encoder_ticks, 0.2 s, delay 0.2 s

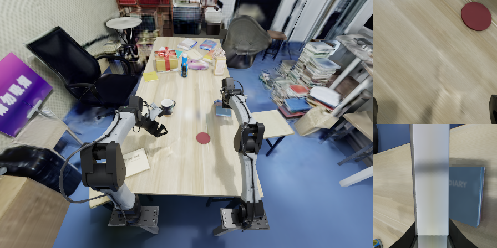R joints 6 144 143 -50 22 98, 626 -242 147, 62 -30 -73, -75 5 -66, 18. L joints 1 95 77 -47 32 34, 386 170 163, 36 -52 -77, -68 -72 16, 98. Camera -113 34 802, 64 -1 -77, 2 -100 3
2121,3681,3670,1477,2295,3165,18,2064,3130,2923,1510,2410,2437,98

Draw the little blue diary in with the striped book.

2119,3591,3608,1313,2255,3152,0,2064,3130,2923,1510,2410,2437,98
